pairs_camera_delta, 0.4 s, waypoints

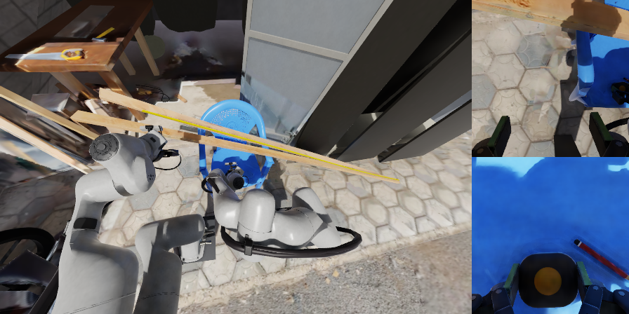R -57 148 1079, -22 0 98, 97 -12 21, 68. L -348 -11 660, -8 4 100, 99 -7 9, 91. Camera 1009, 5 -48 -88

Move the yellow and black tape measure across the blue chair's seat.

R: position x=+41 y=-19 z=-32 rotation rx=-0.4 ry=+4.5 rz=+2.2 grip=-40
